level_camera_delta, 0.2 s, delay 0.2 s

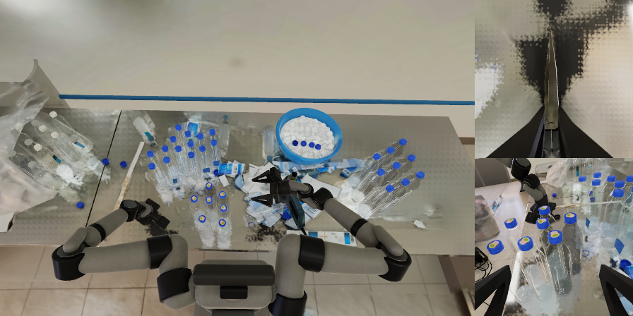R 82 971 439, -97 25 4, 7 13 99, 81. L -368 1214 407, -6 100 5, -52 1 -85, 11. Camera 1229, 1 86 51, 100 -2 0

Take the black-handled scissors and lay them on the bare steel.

R500500500500500500501 L495501500500500502517
